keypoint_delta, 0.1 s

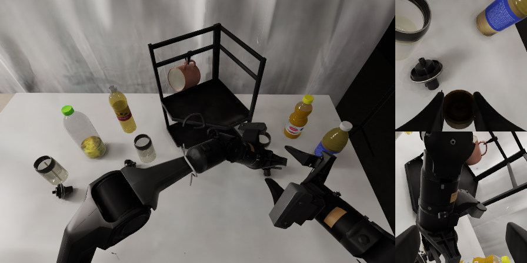R 168 434 239, -40 30 87, 38 -80 46, 83. L 192 587 344, 65 73 23, 73 -50 -47, 29. Camera 717, -2 79 62, 100 3 0

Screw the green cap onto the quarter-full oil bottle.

R495512513507494507469488487 L462481508497502493502505474
